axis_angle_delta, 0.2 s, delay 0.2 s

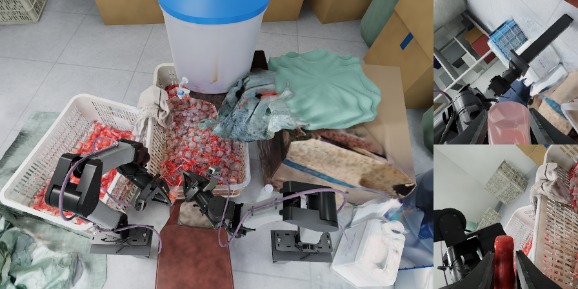R 166 91 565, 78 62 1, 39 -49 -78, 16. L 95 149 497, -48 -79 -38, 67 -5 -74, 29. Camera -164 -1 1324, 50 0 -86, 3 -100 2

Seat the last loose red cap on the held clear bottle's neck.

right position: -1.5 1.0 -1.3; rotation: 0.92 -0.12 -0.38 0.7; gripper: 0.0
left position: 0.0 0.0 0.0; gripper: 0.0
